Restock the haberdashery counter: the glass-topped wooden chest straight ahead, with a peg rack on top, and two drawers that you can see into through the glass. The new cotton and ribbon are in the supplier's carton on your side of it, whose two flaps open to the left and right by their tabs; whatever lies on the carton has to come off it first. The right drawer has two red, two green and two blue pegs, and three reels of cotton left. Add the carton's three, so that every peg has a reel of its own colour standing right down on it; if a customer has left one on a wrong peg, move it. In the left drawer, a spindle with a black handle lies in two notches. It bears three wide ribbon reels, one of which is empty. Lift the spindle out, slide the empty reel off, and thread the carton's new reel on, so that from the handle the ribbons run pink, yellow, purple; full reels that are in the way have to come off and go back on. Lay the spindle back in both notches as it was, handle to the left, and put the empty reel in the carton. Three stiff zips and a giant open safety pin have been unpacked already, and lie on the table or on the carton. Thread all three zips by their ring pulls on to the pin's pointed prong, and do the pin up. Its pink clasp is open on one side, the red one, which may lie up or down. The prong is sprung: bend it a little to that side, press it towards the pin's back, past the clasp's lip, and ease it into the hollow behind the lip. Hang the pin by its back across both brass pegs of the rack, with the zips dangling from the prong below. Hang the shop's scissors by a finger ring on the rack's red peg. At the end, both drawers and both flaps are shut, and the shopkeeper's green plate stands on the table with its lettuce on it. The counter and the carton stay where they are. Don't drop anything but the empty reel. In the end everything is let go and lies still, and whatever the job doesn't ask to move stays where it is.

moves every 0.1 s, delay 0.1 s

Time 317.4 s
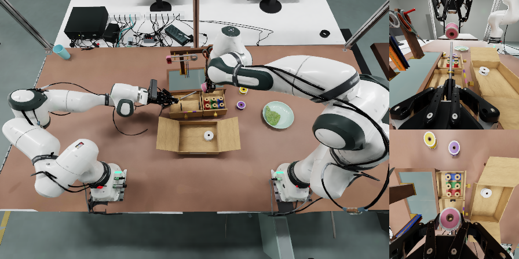C568 R509700389481598499510501400058e599602302 L467727385591542507508500400017e312668335

R481506496498500502490
R482506496497500502490
R486505498
R489504499
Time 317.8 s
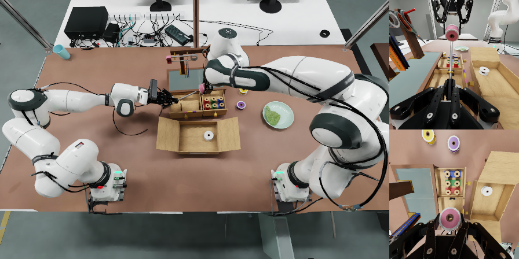C568 R506701388481598499510501401058e598603303 L467727385591542507508500400017e312668335

R490504499
R491503498
R491503498
R492503498
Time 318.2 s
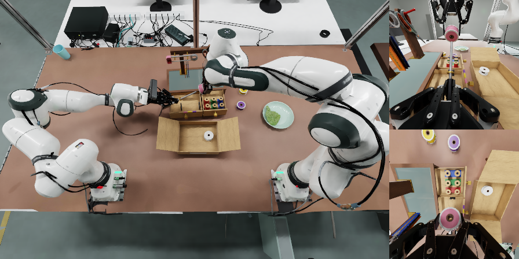C568 R505702389480598499510501401058e597604304 L467727385591542507508500400017e312668335

R494502498
R497501498
R499500498
R501499498
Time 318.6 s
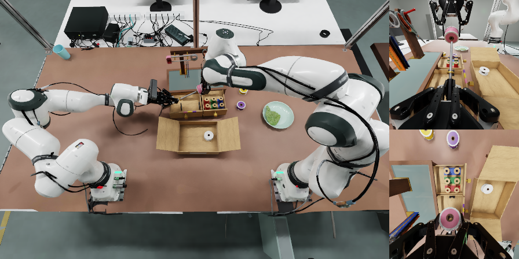C568 R503703388480598497510499400058e596604305 L467727385591542507508500400017e312668335

R501498498
R501499499
R501499499
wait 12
R499500499
R497502499
R495503499
R492505499
R490506499
R489507500
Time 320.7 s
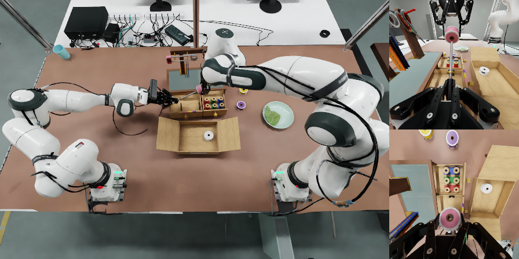C568 R503702388480598496510498400058e596605305 L467727385591542507508500400017e312668335

R489508501
R489509502
R488509503
R488509504
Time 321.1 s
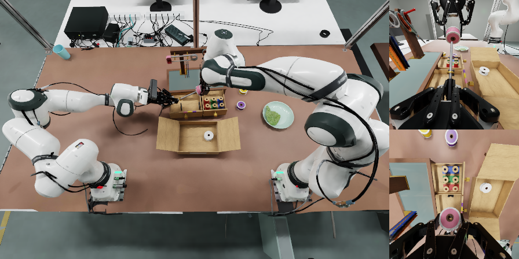C568 R502703387480598496510498401058e596605305 L467727385591542507508500400017e312668335

R488508505
R488508505
R488507505
R488507505
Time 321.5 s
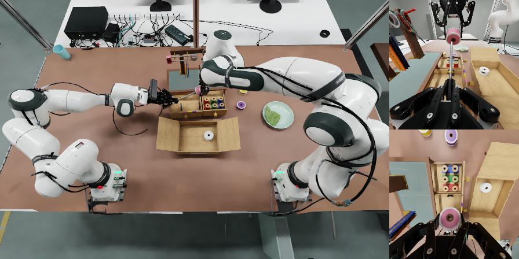C568 R501704386480598495511498401058e595605305 L467727385591542507508500400017e312668335

R488507505
R488507505
R489507505
R489507505
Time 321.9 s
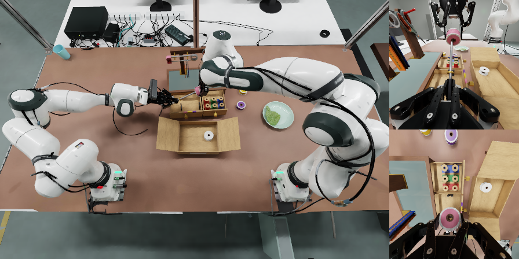C568 R500704386480598495511498401058e595605306 L467727385591542507508500400017e312668335

R490506506
R490506506
R491505505
R493504504
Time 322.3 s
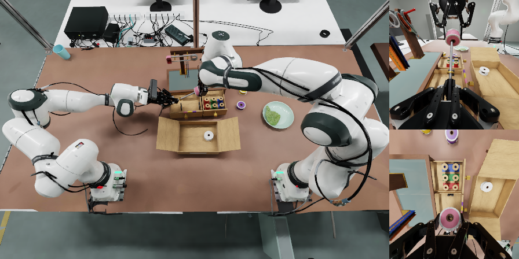C568 R499705387480598496511498401058e593606306 L466728385591542507508500400017e312668335

R496502503
R497500502 L502498499
R498499501 L503497498
R498499500 L503497497
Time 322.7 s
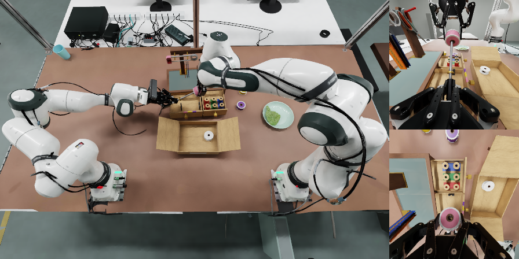C568 R498706388480598496510498401058e592607307 L466728386590542507508500400017e312668335

L503497497
R499497501501500499490 L503497497
R500494501501500498490 L503497497
R501492502502500497490 L503497497
R503491502502500496490 L503498497
R504494501501499496490 L503498497
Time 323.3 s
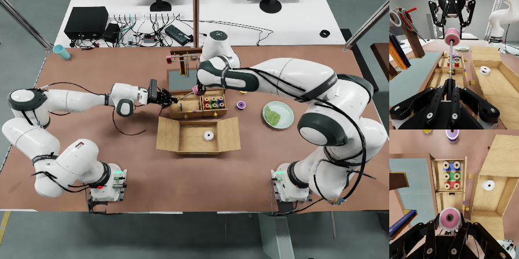C568 R497704388480598497509499400058e592607307 L466728386590542508509500400018e312668335

R503497501501499496490 L503498496
R503499501501499496490 L503499497
R502501501501499497490 L502499497
R502503501500499497490
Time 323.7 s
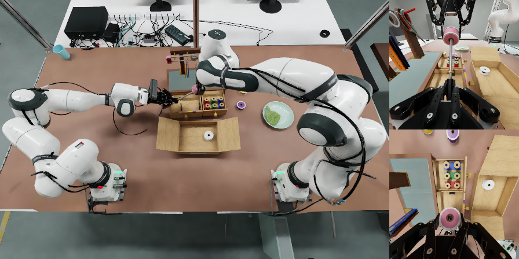C568 R496704388481598498509499400058e591607306 L467727385591542507508500400018e312668336

R504503502500500497490 L498501500
R506502503500500497490 L496502501
R506502503500500497490 L496502501
R507501503 L496502501
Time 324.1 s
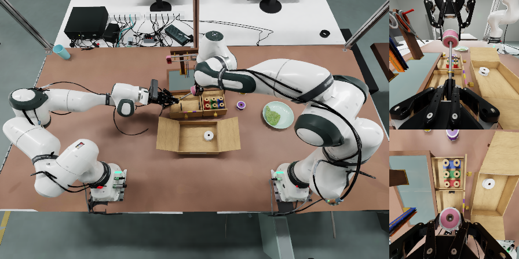C568 R495705387481598498509499400058e590608307 L468727385591542507507500400017e313668336

R507501503 L496502501
R508500503 L496502501
R508500502 L497501500
R509500502 L498501500
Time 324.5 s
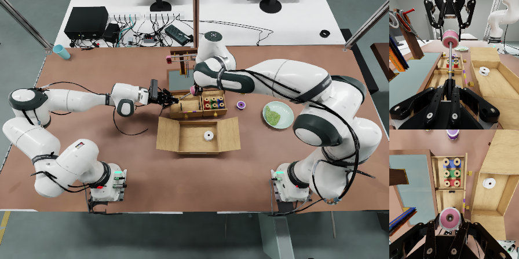C568 R494705388481598498509499400058e590609307 L467727385591542507508500400017e312668336

R509500501
R510500501
R510499501
R510499501
R509499501
R508499501
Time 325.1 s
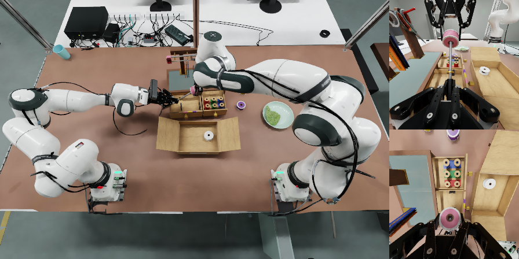C568 R494705388482598498509499400058e589609307 L467728385591542507508500400017e312668336

R506499501
R505499501
R503499500
R502499499
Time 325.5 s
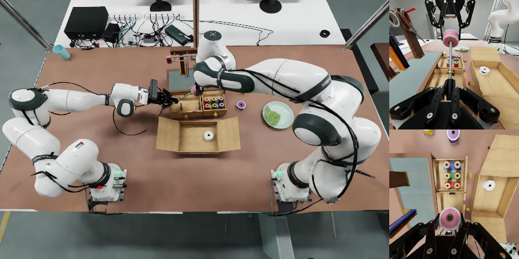C568 R496705388484599498509499400058e590609307 L467728385591542507508500400017e312668336

R501499499
R501499499
R501499499
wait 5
R496504498
R491507497
R485511497
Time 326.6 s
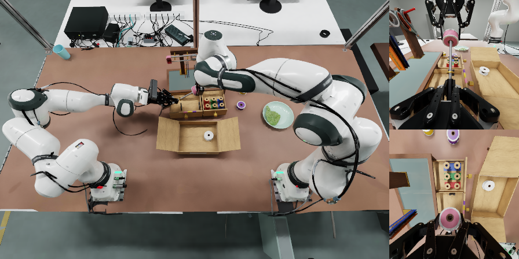C568 R496705388484599497510499400058e590609307 L467728385591542507508499400017e312668336

R480515497
R474520499 L499500503
R468525500 L499501504
R463527501 L498500504
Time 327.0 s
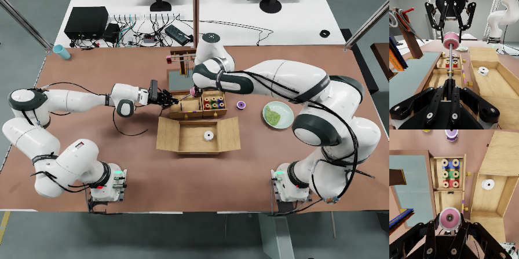C568 R494707386484599497510499401058e589610307 L467728384591542506507499400017e312668336

R459528502 L499500504
R457529502 L499500504
R456529502 L500500504
R460525502 L500500503
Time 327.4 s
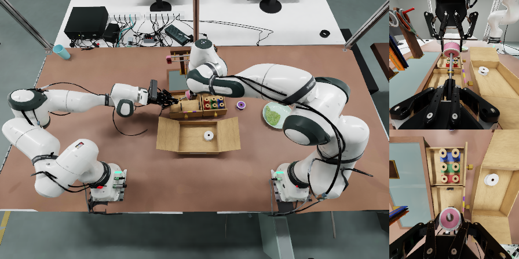C568 R486713385484599497510499400058e584614309 L467728384591542507508499400017e312668335

R465522502 L501500503
R471517502 L501500502
R476513501 L501500502
R480510501
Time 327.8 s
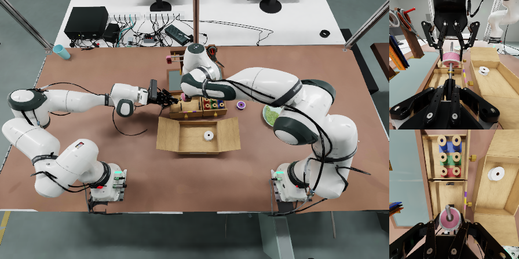C568 R480718386484599498510499401058e579619311 L466728385591542507508499400017e312668335

R482509500
R484508500
R485508499
R486507499500500500518
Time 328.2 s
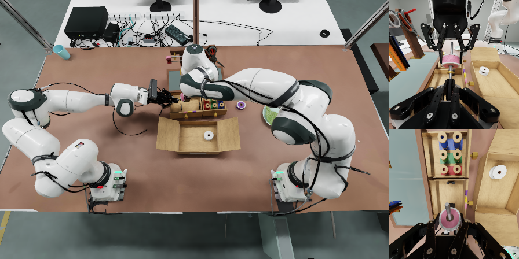C568 R479718386484599498510499400058e578620312 L466727385591542507508500400017e312668335

R486507499500500500518
R487507499500500500518
R491505500500501500515
R499484501
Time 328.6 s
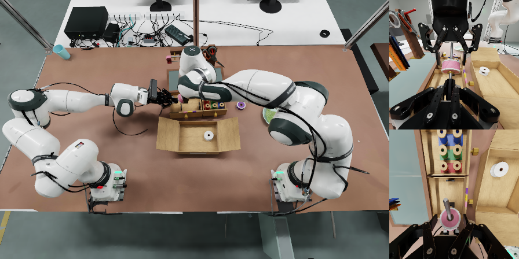C568 R476720385484599498510500401075e577622312 L466727385591541507508500400017e312668335

R507463502
R520449504499499498500
R531444504499497495500
R544455507500495492500
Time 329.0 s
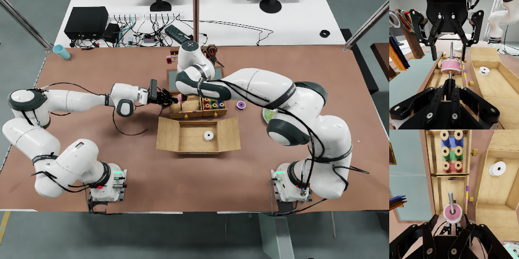C568 R476713387485599498509500400076e576622312 L466727385591541507508500400017e312668335

R552468510502493489500
R556481513502491487500
R544491509502492490500
R544495510502492490500
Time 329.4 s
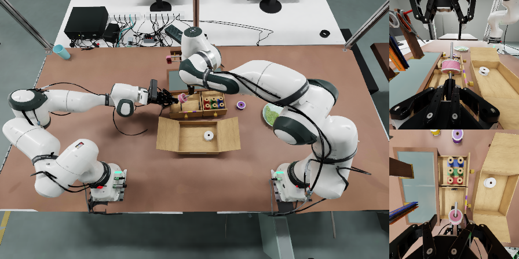C568 R487703390495600498513499401076e580618311 L467727385591541507508500400017e312668335

R548495511502492489500
R555494513502491488500
R545493509501492491500
R547494509502492491500
